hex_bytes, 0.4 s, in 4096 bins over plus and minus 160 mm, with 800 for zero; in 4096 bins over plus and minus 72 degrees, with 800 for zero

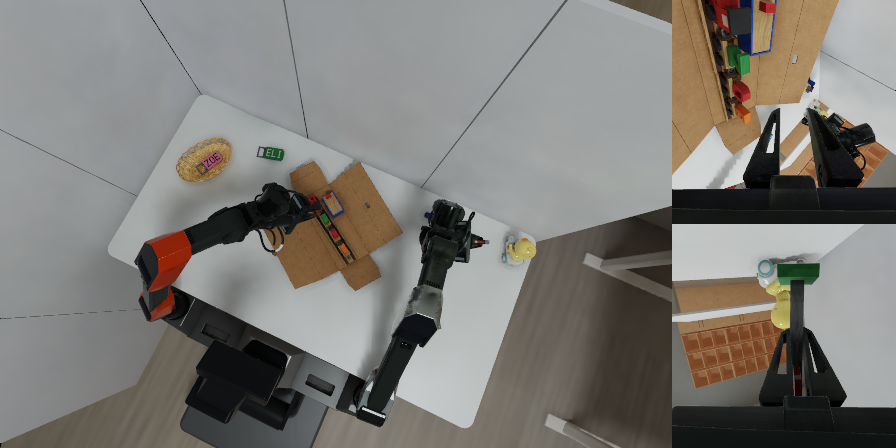R 394 987 155, 84 53 4, 6 -16 98, 10. L -56 944 230, 72 65 23, 49 -71 50, 24. Camera 1103, 0 98 20, 100 0 0

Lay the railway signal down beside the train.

9768483F069EA00AD3FFF800800800800800800BD7
